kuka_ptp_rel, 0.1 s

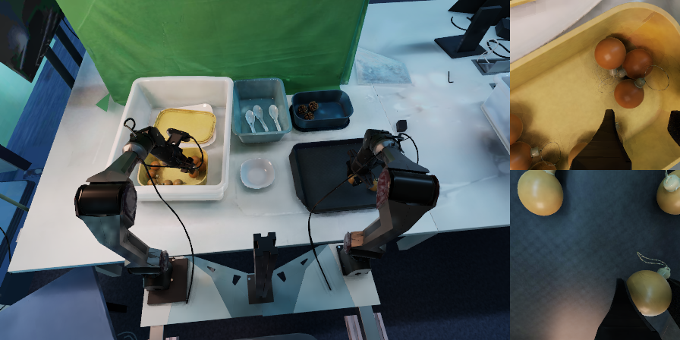R joints -14 89 -49 1 55 65, 249 -360 62, -1 -1 -100, -98 -19 1, 36. L joints -3 94 -60 -19 53 37, 324 224 89, 14 -26 -96, -50 -85 16, 51. Camera -179 15 893, 51 -3 -86, -7 -100 -1

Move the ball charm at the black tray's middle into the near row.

R: PTP_REL {A1 -0.89, A2 0.82, A3 0.96, A4 0.05, A5 -1.85, A6 -1.14}
R: GRIP(24.8)
L: GRIP(51.9)
